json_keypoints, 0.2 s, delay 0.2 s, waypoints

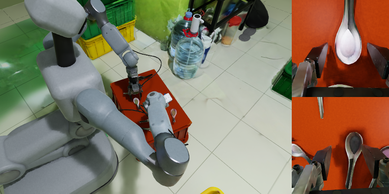R 341 -151 333, 23 32 -92, -3 -94 -33, 45. L 327 45 261, -12 -36 -92, -95 31 0, 58. Camera -52 -659 1318, 33 51 -79, 84 -55 0
{"right": {"points": [313.8, -189.3, 443.2, 342.1, -120.1, 343.8, 340.4, -181.8, 321.9]}, "left": {"points": [341.3, 88.1, 372.4, 289.9, 56.8, 261.5, 364.0, 32.4, 261.5]}}

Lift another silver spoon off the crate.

{"right": {"points": [321.4, -266.4, 435.4, 348.4, -157.6, 381.7, 355.6, -201.6, 335.1]}, "left": {"points": [341.4, 89.9, 366.3, 291.1, 58.7, 255.3, 362.7, 35.1, 255.1]}}
